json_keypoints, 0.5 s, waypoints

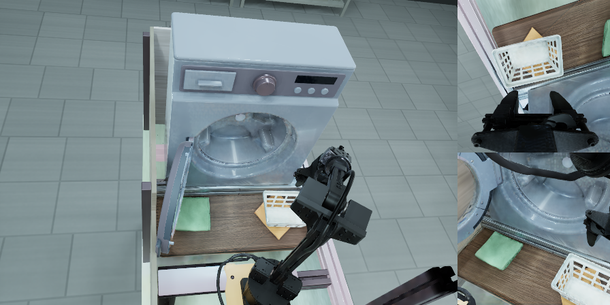R 229 -141 196, 20 4 -98, 27 96 9, 39. Camera -201 250 915, 58 -22 -79, -13 -98 18
{"arm": {"points": [205.7, -145.6, 314.0, 221.5, -169.3, 193.8, 237.3, -113.1, 199.1]}}

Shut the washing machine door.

{"arm": {"points": [192.0, -43.8, 394.2, 214.7, -57.0, 275.8, 214.7, -21.3, 277.2]}}
